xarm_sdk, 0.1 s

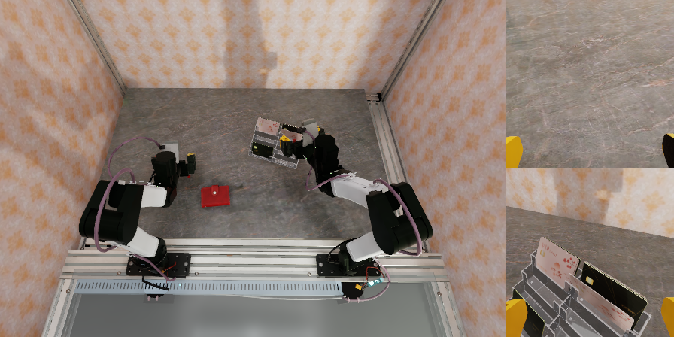R 404 -150 162, 90 35 -27, 37 -93 1, 93. L 372 289 64, 88 9 -47, 8 -100 -3, 93. Camera -165 1 938, 49 0 -87, 1 -100 0
right.set_servo_cartesian([404.3, -150.4, 161.7, 177.3, -74.1, 24.1])
right.set_gripper_position(846)
left.set_servo_cartesian([371.8, 289.2, 64.5, -176.4, -61.7, 1.6])
left.set_gripper_position(850)

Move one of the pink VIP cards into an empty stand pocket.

right.set_servo_cartesian([421.7, -158.9, 169.9, 181.1, -74.0, 1.4])
right.set_gripper_position(849)
left.set_servo_cartesian([371.8, 289.2, 64.6, -176.4, -61.8, 1.6])
